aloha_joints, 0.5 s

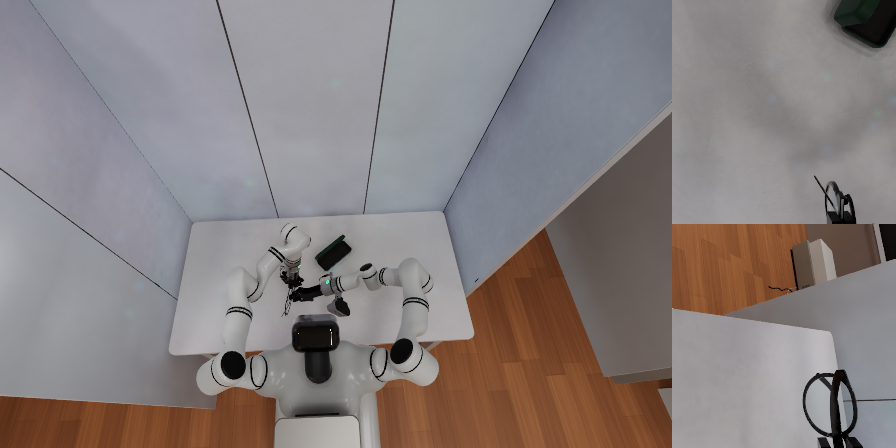R joints 66 90 -176 -68 -163 30 145, 294 101 155, -4 86 -51, 13 51 85, 18. L joints -79 -108 106 44 125 107 -203, 341 110 163, -17 14 -98, -40 -91 -6, 3. Camera -114 -33 1474, 48 -3 -88, -6 -100 0
[-1.377, -1.876, 1.857, 0.769, 2.187, 1.861, -3.547, 0.05, 1.148, 1.569, -3.080, -1.187, -2.837, 0.531, 2.529, 0.27]

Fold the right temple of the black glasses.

[-1.377, -1.876, 1.857, 0.768, 2.187, 1.861, -3.547, 0.00, 1.148, 1.590, -3.079, -1.166, -2.837, 0.531, 2.528, 0.29]
